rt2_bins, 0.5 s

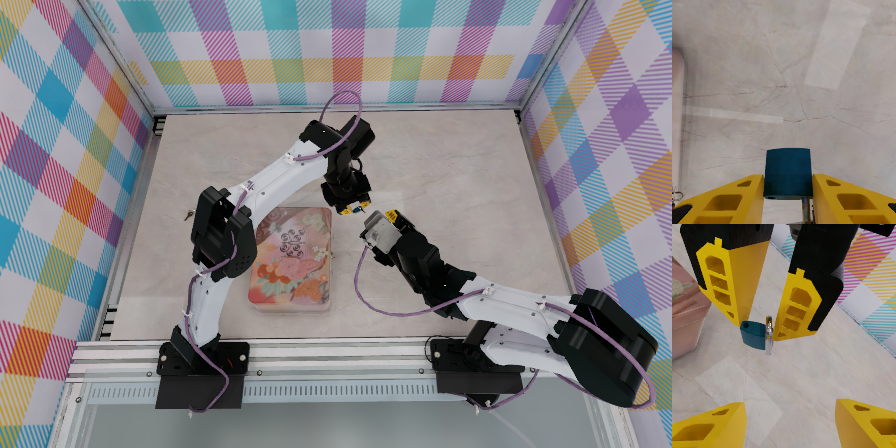R 268 -99 148, 86 37 -35, 51 -69 52, 44. L 322 -42 136, -3 -30 -95, 26 -92 28, 24. Camera -121 -3 913, 45 1 -89, -1 -100 -1

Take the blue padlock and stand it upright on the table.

0 139 137 125 127 127 129 133 133 128 129 117 138 136 255
